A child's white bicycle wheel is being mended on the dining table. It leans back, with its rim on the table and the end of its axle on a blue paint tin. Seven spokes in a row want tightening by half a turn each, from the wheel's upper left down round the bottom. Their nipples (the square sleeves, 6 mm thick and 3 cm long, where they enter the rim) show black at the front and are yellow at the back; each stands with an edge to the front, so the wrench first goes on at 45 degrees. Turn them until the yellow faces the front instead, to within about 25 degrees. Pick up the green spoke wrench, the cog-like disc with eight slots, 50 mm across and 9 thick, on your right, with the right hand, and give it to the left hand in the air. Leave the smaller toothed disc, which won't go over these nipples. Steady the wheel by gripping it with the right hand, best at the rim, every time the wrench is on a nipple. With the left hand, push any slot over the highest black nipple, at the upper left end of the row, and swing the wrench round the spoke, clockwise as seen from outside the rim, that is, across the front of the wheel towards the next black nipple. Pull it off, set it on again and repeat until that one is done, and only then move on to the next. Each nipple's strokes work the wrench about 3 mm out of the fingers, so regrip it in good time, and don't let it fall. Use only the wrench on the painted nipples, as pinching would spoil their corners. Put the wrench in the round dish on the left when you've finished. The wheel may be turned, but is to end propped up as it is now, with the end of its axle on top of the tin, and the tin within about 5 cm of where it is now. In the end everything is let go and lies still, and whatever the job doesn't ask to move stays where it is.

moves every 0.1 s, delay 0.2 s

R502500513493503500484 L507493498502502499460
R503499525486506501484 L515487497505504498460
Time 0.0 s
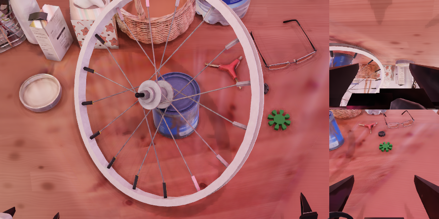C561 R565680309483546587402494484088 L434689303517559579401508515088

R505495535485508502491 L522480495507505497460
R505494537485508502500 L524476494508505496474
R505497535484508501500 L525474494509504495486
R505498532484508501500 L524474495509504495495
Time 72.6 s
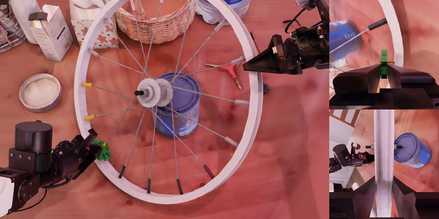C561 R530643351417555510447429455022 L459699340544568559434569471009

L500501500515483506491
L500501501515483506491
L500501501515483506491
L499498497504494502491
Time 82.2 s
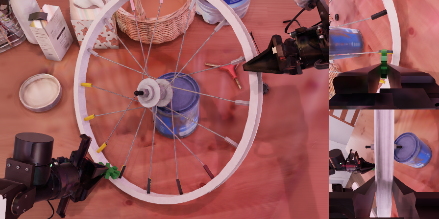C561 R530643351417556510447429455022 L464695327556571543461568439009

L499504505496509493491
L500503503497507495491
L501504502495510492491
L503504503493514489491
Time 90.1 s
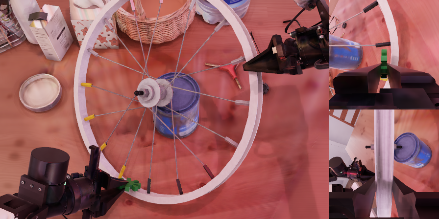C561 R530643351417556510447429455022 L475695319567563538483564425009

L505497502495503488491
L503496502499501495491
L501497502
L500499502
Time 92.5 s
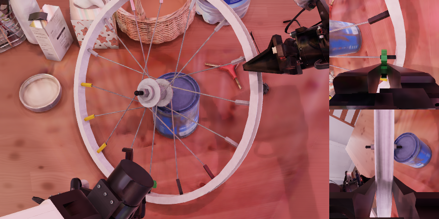C561 R530643351417556510447429455022 L483692318517581556490558419009

L496498497501495505491
L492495496499505491491
L489491494498512485491
L487489495499514485491
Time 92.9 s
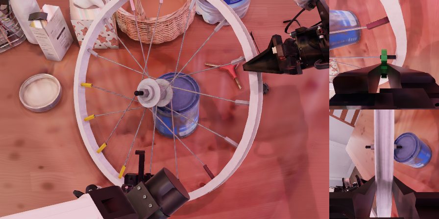C561 R530643351417556510447429454022 L483692317501581559492559419009

L491493498499514485491
L497496499499515484491
L501499500500515484491
L502499500500515484491
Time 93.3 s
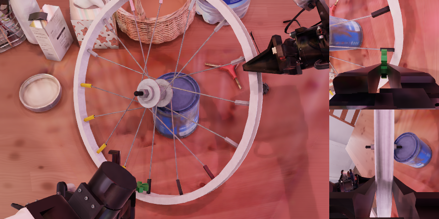C561 R530643351417556510447429454022 L479689315528579554493558419009

L503499501500515483491
L504499501500515483491
L505499502501515482491
L505500502501515482491
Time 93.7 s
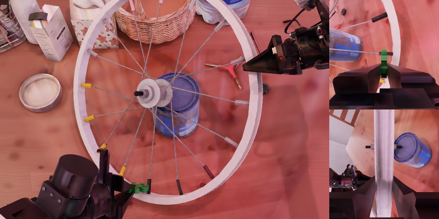C561 R530643351417556510447429454022 L479689315553572545493557418009

L505500502500515482491
L505500502501515482491
L504499500501510489491
L503498499502505495491
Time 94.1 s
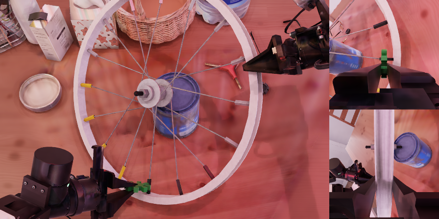C561 R530643351417556510447429454022 L480690316574558534493557418009

L502498500502502499491
hold
hold
hold
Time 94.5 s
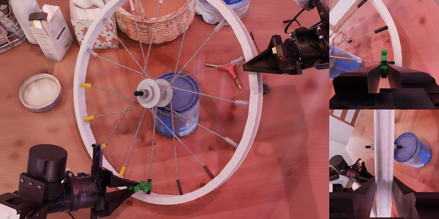C561 R530643351417556509447429454022 L481690316580552530492559419009

L495496498501497505491
L491492495501493511491
L489493495501489515491
L488498496500487516491
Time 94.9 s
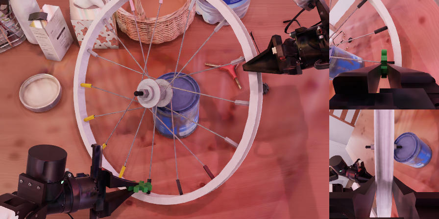C561 R530643351417556510447429454022 L481688316578554532491560420009

L491506501499487516491
L494509505499487515491
L495508505500490510491
L497506504500492508491
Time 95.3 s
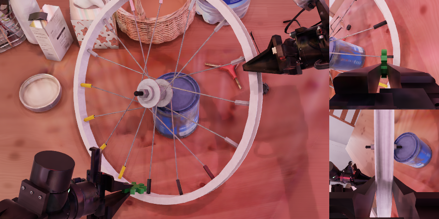C561 R530643351417556510447429454022 L479687314563566541490559420009

L500506505500493507491
L501507505500493508491
L500507505501492508491
L499504504501494506491
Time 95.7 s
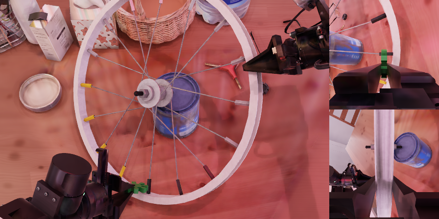C561 R530643351417556509447429454022 L479690316553571546490559420009

L497502503500496503491
L496501503500497502491
L496501502500497502491
L497501502
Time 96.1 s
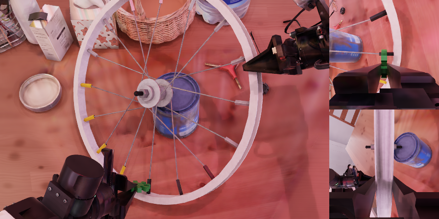C561 R530643351417556510447429454022 L480691316547574548490559420009

L497501501
L498501501
hold
hold
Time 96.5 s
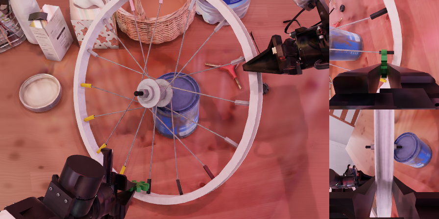C561 R530643351417556509447429454022 L479691317546574549491559420009

hold
hold
L504503502
L509507504
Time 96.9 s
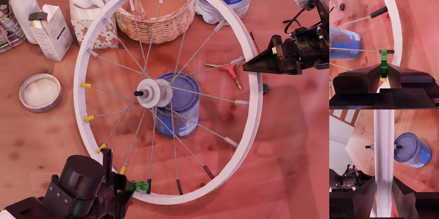C561 R530643351417556510447429454022 L479691317545574550491559420009

L510505504501496505491
L508501504502491511491
L503499502502487516491
L500500499501486517491
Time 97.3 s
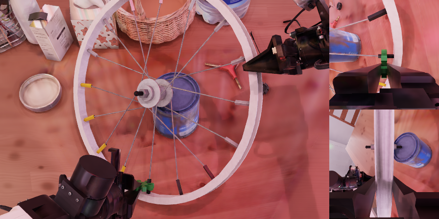C561 R530643351417556510447429454022 L482693318540576551491558419009

L499500497501486516491
L499500497501487516491
L499500497501487517491
L499500497501486518491
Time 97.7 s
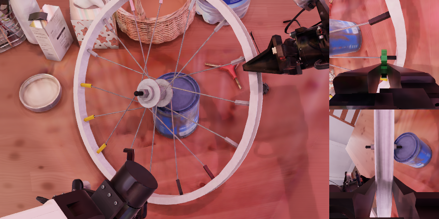C561 R530643351417556510447429454022 L483692318515581557491559420009

L495498496500496504491
L491496495499505491491
L490492493498512484491
L488491494498515484491
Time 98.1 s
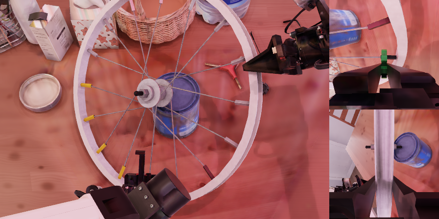C561 R530643351417555509447428455022 L483691317500581559493559420009

L493493497499516483491
L500496498499516483491
L504498499499516482491
L505498500499516482491
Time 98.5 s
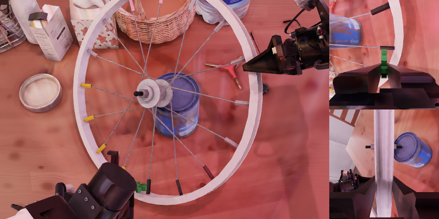C561 R530643351417555509447428455022 L479689315526579555493558419009

L506498500500516482491
L507498500500516481491
L507499500500516481491
L507499501500517480491
